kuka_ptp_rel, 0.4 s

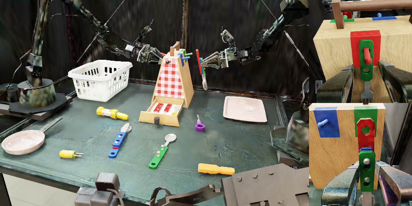R joints -66 24 17 91 65 -131, 355 -107 152, -8 97 -24, 100 8 0, 21. L joints 55 19 26 -105 55 135, 311 59 159, 4 -97 -24, -100 -4 1, 35. Camera -727 -251 432, 87 29 -40, 32 -95 0

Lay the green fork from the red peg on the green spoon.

R: GRIP(0.0)
L: PTP_REL {A1 0.09, A2 0.17, A3 0.05, A4 -0.13, A5 0.22, A6 0.22}
L: GRIP(0.0)
